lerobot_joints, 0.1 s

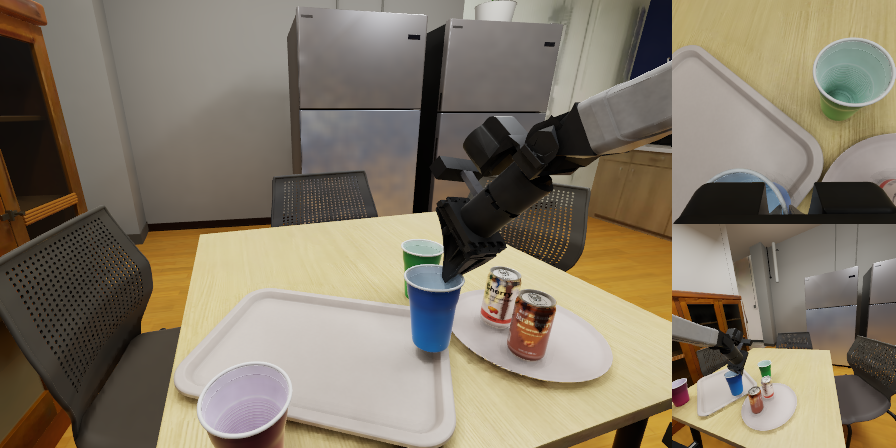R joints 7 115 85 -21 -8 4, 485 84 136, 60 21 -77, 14 -98 -16, 5. Camera 104 413 385, 89 -31 -32, -33 -94 0
{"j1.pos": 6.6, "j2.pos": 115.1, "j3.pos": 85.2, "j4.pos": -21.3, "j5.pos": -8.3, "j6.pos": 4.5, "grip.pos": 7}

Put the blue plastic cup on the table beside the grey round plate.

{"j1.pos": 5.6, "j2.pos": 106.3, "j3.pos": 77.5, "j4.pos": -17.4, "j5.pos": -8.5, "j6.pos": 4.1, "grip.pos": 4}
